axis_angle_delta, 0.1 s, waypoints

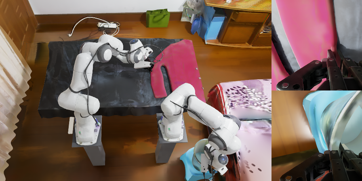R -259 -620 -290, 11 -2 -99, 98 -17 11, 5. L 480 -196 24, -11 -42 -90, 23 87 -44, 9. Camera -720 10 1599, 54 -4 -84, -5 -100 1

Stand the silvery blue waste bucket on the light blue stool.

right position: -0.2 0.2 -2.0; rotation: 0.07 0.97 -0.22 0.7; gripper: 0.0
left position: -0.1 0.0 0.0; rotation: -0.99 0.11 -0.06 0.5; gripper: 0.0
